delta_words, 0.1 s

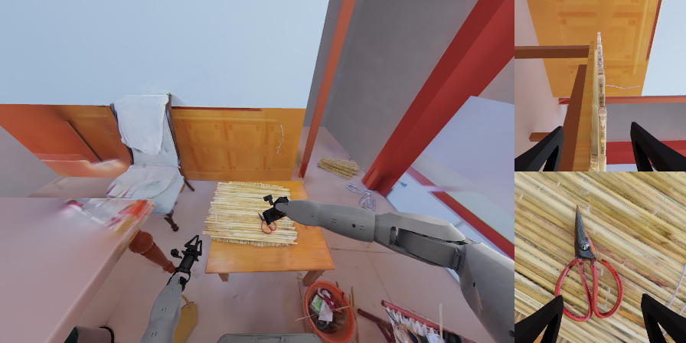R 83 727 464, -17 93 32, 90 1 45, 69. L -328 816 377, 18 0 98, 0 -100 0, 59. Base. Camera 827, 0 64 77, 100 0 0

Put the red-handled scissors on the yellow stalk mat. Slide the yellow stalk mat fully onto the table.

R right 9 up 2 away 2 tipaway 1 open 1 L left 3 up 1 near 2 ccw 1 open 1 B500500500
